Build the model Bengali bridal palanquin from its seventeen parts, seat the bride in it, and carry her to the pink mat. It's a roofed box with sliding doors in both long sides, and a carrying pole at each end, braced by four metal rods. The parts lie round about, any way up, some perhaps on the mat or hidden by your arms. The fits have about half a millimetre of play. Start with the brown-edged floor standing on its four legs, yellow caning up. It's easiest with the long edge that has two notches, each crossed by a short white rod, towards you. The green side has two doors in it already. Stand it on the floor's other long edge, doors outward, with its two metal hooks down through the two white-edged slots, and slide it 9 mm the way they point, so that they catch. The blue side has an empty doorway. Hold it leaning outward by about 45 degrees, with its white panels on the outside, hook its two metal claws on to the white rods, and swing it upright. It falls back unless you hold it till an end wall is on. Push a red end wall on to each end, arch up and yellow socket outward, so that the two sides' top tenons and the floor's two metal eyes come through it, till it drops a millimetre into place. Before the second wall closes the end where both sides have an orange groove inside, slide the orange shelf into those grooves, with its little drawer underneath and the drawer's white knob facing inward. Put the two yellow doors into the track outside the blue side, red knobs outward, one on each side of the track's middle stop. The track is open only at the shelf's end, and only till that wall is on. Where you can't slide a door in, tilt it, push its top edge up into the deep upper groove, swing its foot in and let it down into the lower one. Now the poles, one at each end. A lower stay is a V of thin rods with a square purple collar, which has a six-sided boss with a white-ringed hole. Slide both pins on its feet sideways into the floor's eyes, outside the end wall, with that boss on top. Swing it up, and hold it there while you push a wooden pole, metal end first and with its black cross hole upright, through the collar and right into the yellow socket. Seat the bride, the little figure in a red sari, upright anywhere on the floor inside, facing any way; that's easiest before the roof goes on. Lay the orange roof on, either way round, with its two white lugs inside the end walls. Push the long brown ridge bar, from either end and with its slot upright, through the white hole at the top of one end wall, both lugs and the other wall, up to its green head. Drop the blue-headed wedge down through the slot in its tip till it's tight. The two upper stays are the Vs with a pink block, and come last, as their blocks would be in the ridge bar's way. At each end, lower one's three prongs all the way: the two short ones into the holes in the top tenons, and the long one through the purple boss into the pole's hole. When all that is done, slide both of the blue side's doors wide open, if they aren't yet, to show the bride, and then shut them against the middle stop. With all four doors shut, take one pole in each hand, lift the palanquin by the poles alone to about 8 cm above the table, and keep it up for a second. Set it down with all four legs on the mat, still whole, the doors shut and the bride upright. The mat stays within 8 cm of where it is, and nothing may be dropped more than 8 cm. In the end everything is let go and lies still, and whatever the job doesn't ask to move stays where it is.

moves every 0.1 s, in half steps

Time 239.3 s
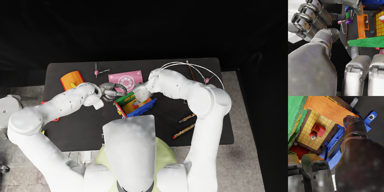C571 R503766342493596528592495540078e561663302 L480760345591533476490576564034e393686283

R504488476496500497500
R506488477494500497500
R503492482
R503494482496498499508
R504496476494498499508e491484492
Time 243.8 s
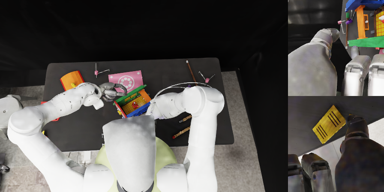C571 R508787298503600496590499544086e558670305 L480760345591533476490576564035e393686283

R501506496
R501506494
R501506494e510512502
R503506496e511512504
R503506496498500500500
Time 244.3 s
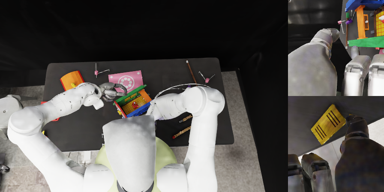C571 R509789297503600495590499544086e559672306 L480760345591533476490576564035e393686283

R501506496
R501506496
R501506496
R501506496498498498500
R503506496
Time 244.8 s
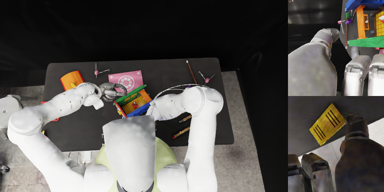C571 R508790296504600494590499544086e559673306 L480760345591533476490576564035e393686283

R503504496
hold
hold
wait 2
R502504500
R500506500
